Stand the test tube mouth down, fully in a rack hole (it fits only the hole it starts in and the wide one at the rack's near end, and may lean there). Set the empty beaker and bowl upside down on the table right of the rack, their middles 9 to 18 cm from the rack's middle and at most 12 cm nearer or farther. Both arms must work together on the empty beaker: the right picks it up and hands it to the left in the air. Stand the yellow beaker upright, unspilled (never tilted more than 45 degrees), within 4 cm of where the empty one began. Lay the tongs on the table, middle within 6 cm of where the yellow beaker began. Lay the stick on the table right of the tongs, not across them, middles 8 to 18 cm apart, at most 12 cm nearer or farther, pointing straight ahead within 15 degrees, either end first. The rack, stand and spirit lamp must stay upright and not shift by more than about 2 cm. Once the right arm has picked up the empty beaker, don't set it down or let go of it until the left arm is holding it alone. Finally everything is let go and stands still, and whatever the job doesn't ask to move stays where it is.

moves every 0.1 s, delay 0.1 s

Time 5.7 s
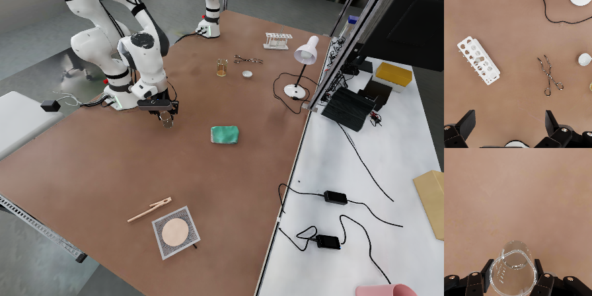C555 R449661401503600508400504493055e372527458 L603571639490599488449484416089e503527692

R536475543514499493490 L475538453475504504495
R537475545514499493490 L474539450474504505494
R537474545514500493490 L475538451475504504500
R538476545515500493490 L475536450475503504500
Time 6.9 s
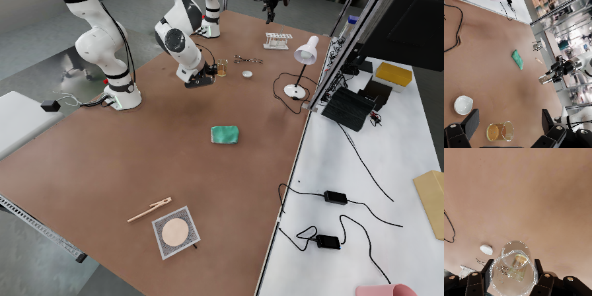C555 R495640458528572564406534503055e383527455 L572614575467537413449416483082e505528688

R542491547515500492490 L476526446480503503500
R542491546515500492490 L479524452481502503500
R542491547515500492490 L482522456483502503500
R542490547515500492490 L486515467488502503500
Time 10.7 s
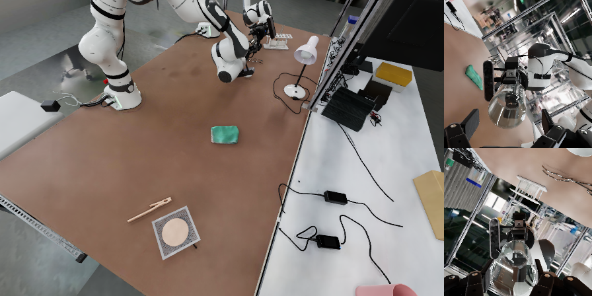C555 R549629525540500592420549535055e432550457 L551629532460500408454413520082e527545664

L499500493
L500501497500500501460
L501501498500500501460
L501501499500500500460
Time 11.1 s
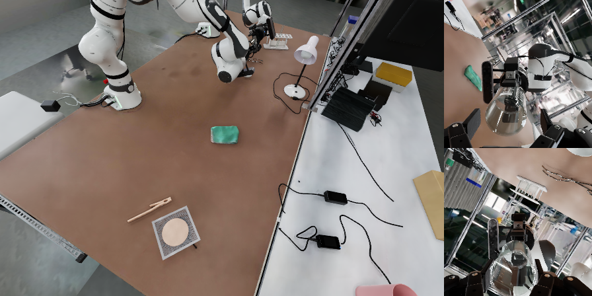C555 R549629525540500592420549535055e432550457 L551629530461500408454413520074e527546663

L501500499500500500460
L500500499500501500460
L499499499499501500460
L499499499499501500460
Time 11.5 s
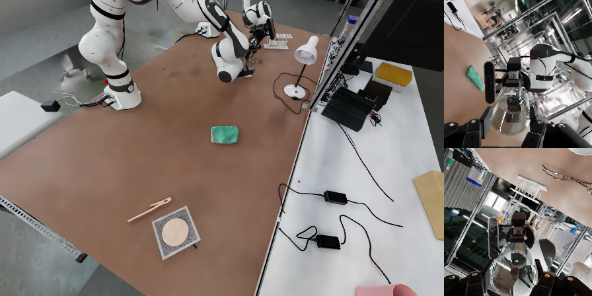C555 R549629525540499592420549535055e432550457 L551630530461501408454413519051e527546663

L499498499499501500460
L499498499
L499498499
L499498499
L499498499
L499498499
L498498500
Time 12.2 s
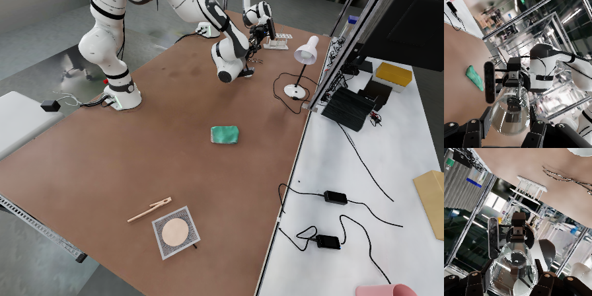C555 R549629525540500592421550535055e432550457 L552630529461501408454413519051e527546663

L498498500
L498498500
L498498500
R500500500500500500534 L498498499
R500500500500500500534 L498497499
R500500500500500500534 L499498499
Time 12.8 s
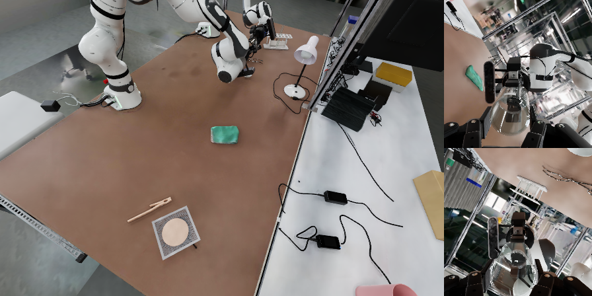C555 R549629525540500592420549535059e432550457 L551629529460500408454414521051e527546663

R500498500500500499527 L503504501
R496496489500500499518 L510506513
R491498480500499500509 L513505522
R480499474497498500500 L520506537505500498490
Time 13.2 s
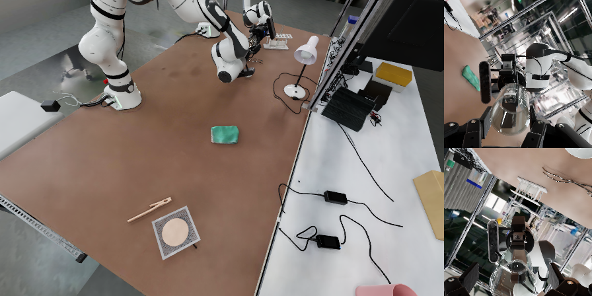C555 R549630523540500591420549535089e432549457 L551629531459499409454414521051e527545664

R474500476493497500500 L523507544509500496490
R467502488487495501500 L527509549515501492490
R465504497482494501500 L528512550519502489490
R463507509477492502500 L529514549524502486490
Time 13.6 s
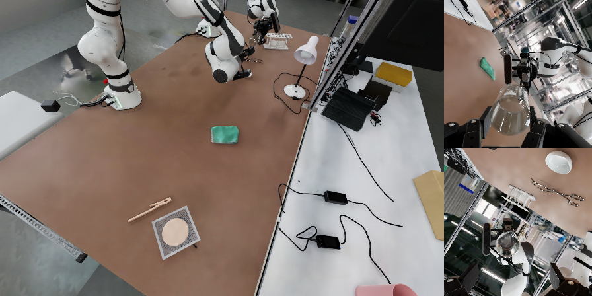C555 R539631515536513593419553524090e424543456 L560631549458516411447416510051e523540672

R461509516475491503500 L529515547525502485490
R460510519474491503500 L528516547526502484490
R461510517474491502500 L529516547526503485490
R461510516474491503500 L530516548526502485490
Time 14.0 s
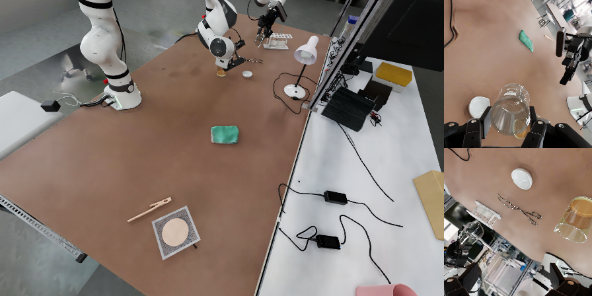C555 R523635522523547585417555493090e411535461 L571636569461554425430430486051e515533678

R462509516474491503500 L531514547526502484490
R468513517474492503500 L531516548524502484490
R474515516473492503500 L532518549523502485490
R487519518473491503500 L534521552521501487490
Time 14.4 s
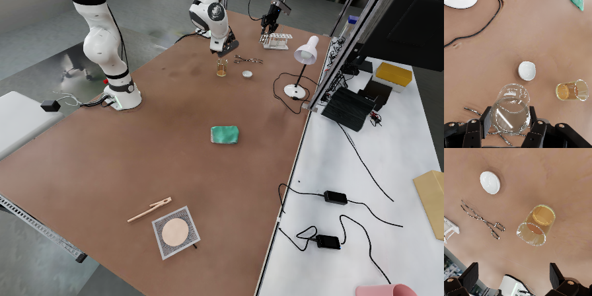C555 R509640530512576564418544463090e401531466 L582642589473584453416455469051e511531681

R496520518473491503500 L534522552519501487490
R507523518474492503500 L535525553517501488490
R511525518473492502500 L535527553516501489490
R512521517475492502500 L535532550514501490490
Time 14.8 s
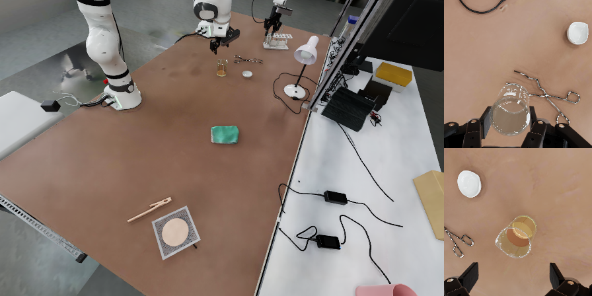C555 R508648539504595532424523439090e407535472 L594652611486597479409479463051e512531682

R512519515477493502500 L533534547513501490490
R509513509483495502500 L526539539510501492490
R507510505487497502500 L520541531508500494490
R503503499493499501500 L514539518504500496490
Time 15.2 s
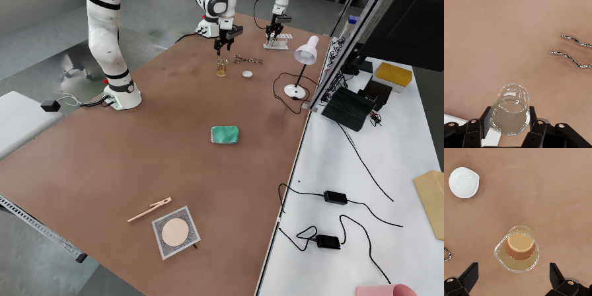C555 R511656546500600505431503428090e418543481 L605666630496600497407495463051e518534680

R502500497497500500500 L510535511502500496490
R500499494 L505524503
R499500495 L504517502
R499499496 L504509500
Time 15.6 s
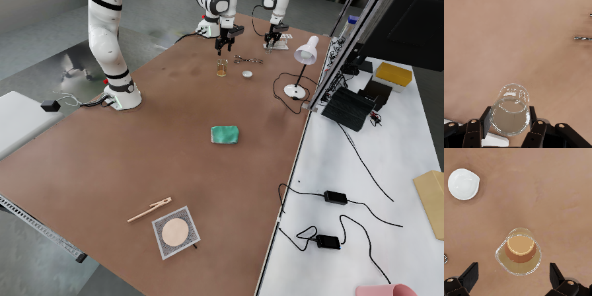C555 R512657547500600501431500428090e420544483 L607679634499600501407499464051e524538676

R499499496 L504505500
R499499496 L503502500
R499500496 L503502500
R499499496 L503502500
R499499496 L503502500
R499499497 L503502500
R499500497 L503502500
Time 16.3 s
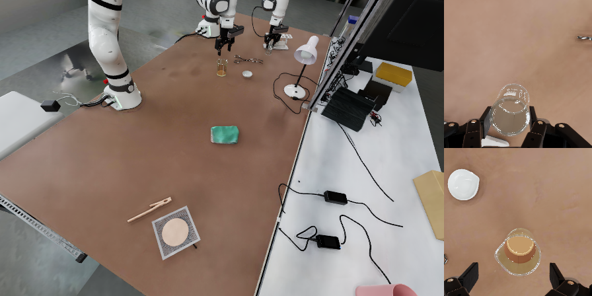C555 R512657546500600501431501428090e419544483 L607681634500600501407500464051e525539675

R499500497 L502502501
R500499498 L501502501
L500502500
L500502500
L500502500
L500502500
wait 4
R499502500500496500500 L500502500500500500518
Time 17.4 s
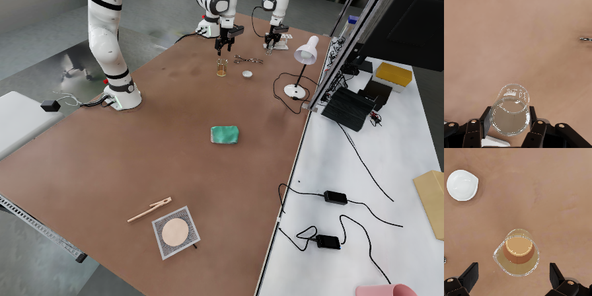C555 R512656546500600500431500428090e419544483 L608681634500600500407500464051e525539675

R499504500500491500500 L500502500500500500518
R499506501500486500500 L500502500500500500517
R500508502500482500500 L501500500500500500510
R499510502500478500500 L501488500
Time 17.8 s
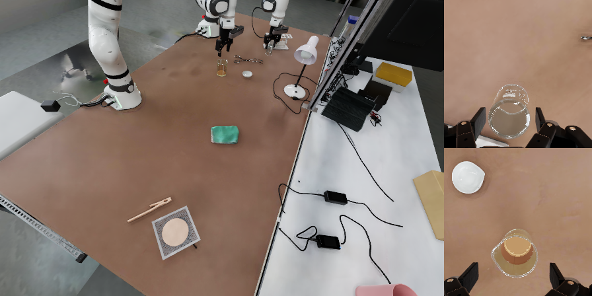C555 R511658545500600500444499417090e420544483 L608682634500600500407500464068e525539675

R499511502501476500500 L500480500
R499511501501475500500 L497468497
R499511501500475500500 L496462495
R499512502500478500500 L493462488
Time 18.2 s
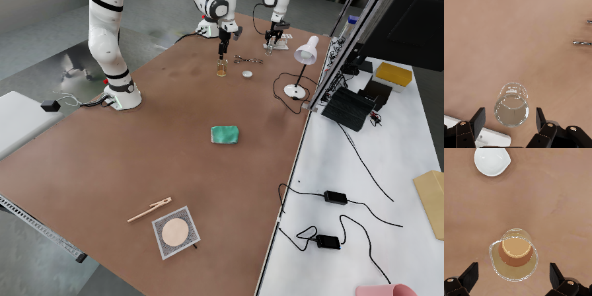C555 R511662546500600499478499403090e422546482 L608673633500600500407500464069e522537677

R499514503501480500500 L491464484
R500518501501486500500 L491474483
R501521501501490500500 L492481485
R501522502500495500500 L496492494
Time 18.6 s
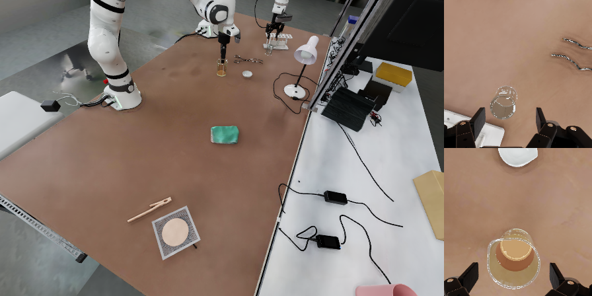C555 R510668546499600500504500400090e424547482 L604660626500600500407500464069e516533680

R501520502 L498497499
R501514501 L500499503
R501509501 L500499502
R501504501500500499460 L500499502
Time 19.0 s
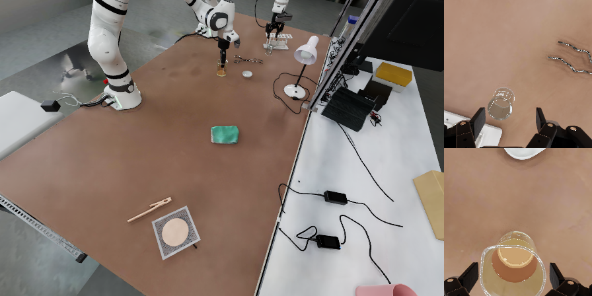C555 R510675546499600499506500400090e427550483 L604659624500600500407500464069e515533680

R500502501500500499460 L500499502
R500501501500500500460 L500498501
R500501500500500500460 L500498501
R501500500500500500460
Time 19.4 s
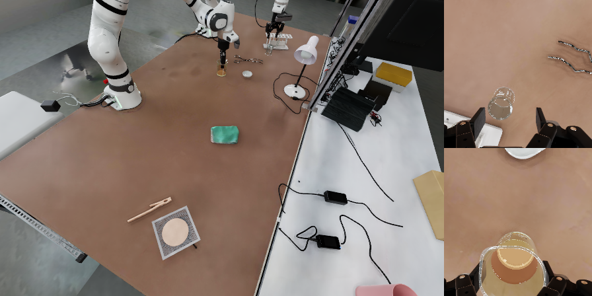C555 R510676546500600499507499400074e427550483 L604659624500600500407500464069e515533680

R501500500501500500460
R501500500501500500460
R500492501
R499484502
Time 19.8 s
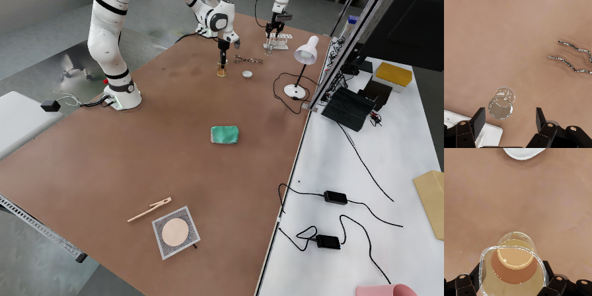C555 R511676546500600500507500400074e427550483 L604659625500600500407500464069e515533680

R499471502
R499464501
R499469501
R499478501
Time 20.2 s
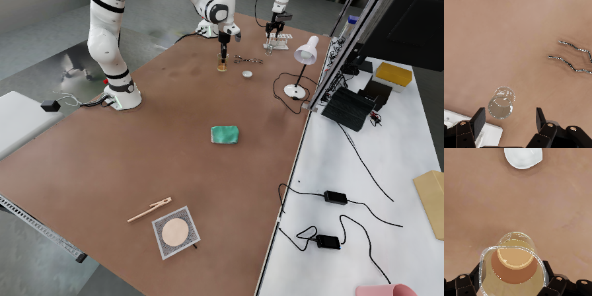C555 R511664546500600500507500400074e423547482 L604659625500600500407500464069e515533680

R499492502
R500497502
hold
hold
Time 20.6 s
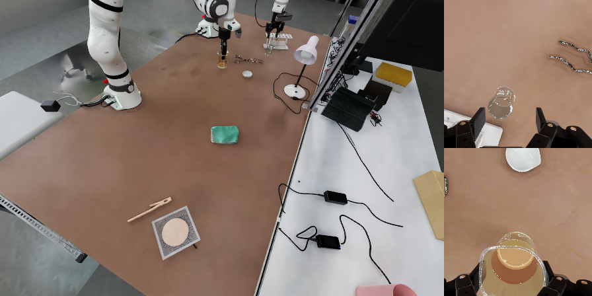C555 R510661546500600500507500400074e422545481 L604659625500600500407500464069e515533680

hold
R499499491500501500490
R497499480500502500490
R494499461500504500490
R492499453501504500490
R490499444500504500490
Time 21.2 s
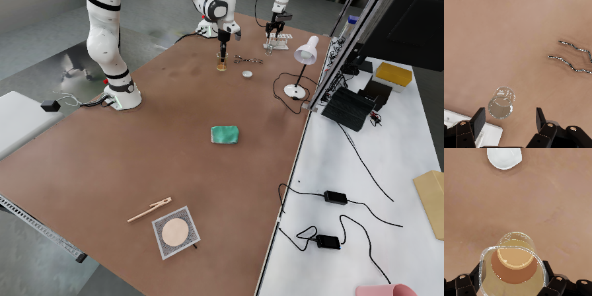C555 R509660535499600499503499400074e418542477 L604659625500600500407500464069e515533680

R489499441500505499490
R486499440501506499490
R484499440501506499490
R482499441500505500490
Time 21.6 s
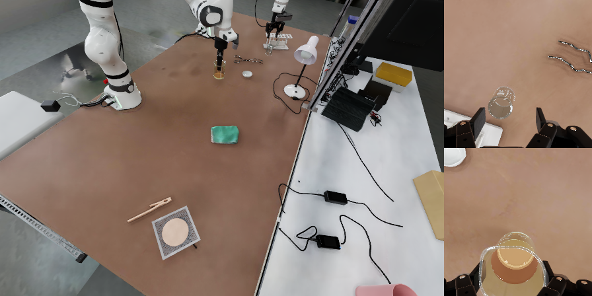C555 R505660510499600500495500400074e409535469 L604659625500600500407500464069e515533680

R481499443500505500490
R479499443501505499490
R479499441501506499490
R477499442500506499490
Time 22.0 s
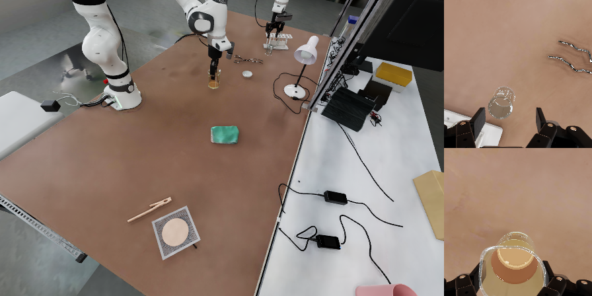C555 R498660484499600500486500401074e399530464 L604659625500600500407500464068e515533680

R477499444500505500490
R474499446500505499490
R471499445501506499490
R468499447501506499490
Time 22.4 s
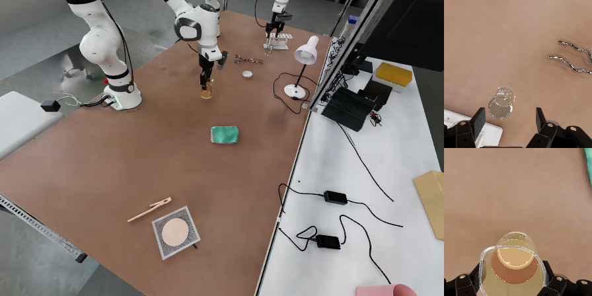C555 R488659460499600500478499403074e388528460 L604659625500600500407500464068e515533680

R467499448500505500490
R468499449500505500490
R467499448500505499490
R465498448500505499490
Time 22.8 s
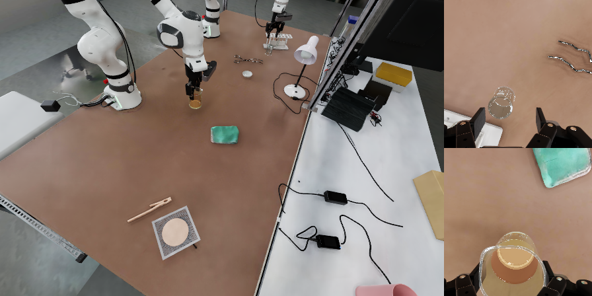C555 R474659437499600500469500405074e378527458 L604659625500600500407500464068e515533680

R463498449499504499490
R462499451499504500490
R460499452500504500490
R461503453
